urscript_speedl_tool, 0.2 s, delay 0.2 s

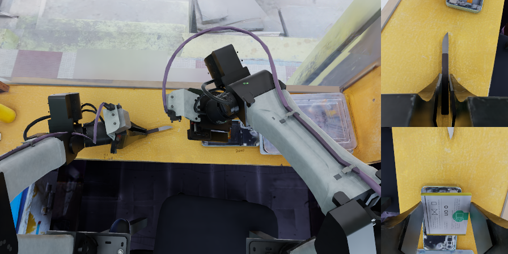R 39 633 182, -49 87 0, -3 -2 100, 64. L -127 671 170, 91 35 23, 26 -5 -96, 10. Camera 703, 0 96 27, 100 0 0

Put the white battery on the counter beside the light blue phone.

speedl(in_tool([0.088, -0.001, 0.046, 0.01, -0.08, -0.01]), a=5) # right
rq_move(98) # right
speedl(in_tool([-0.023, -0.019, -0.054, 0.19, 0.01, -0.08]), a=5) # left
rq_move(255) # left
